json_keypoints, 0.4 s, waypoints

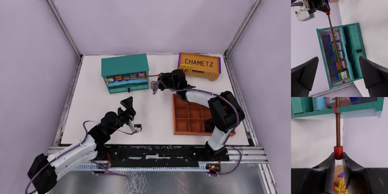R 446 -44 146, 64 66 -39, 48 5 88, 18. L 237 133 164, 72 -65 -26, -20 17 -97, 89. Camera -159 29 954, 49 3 -87, 1 -100 -2
{"right": {"points": [368.5, -122.8, 193.4, 436.8, -44.9, 130.0, 454.7, -42.8, 162.9]}, "left": {"points": [151.2, 210.6, 195.0, 226.8, 142.5, 111.2, 248.1, 123.9, 216.5]}}

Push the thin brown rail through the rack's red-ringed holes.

{"right": {"points": [376.8, -131.7, 190.5, 446.6, -50.5, 135.5, 455.9, -49.0, 153.1]}, "left": {"points": [151.2, 210.7, 194.7, 226.7, 142.5, 110.7, 248.0, 123.9, 216.8]}}
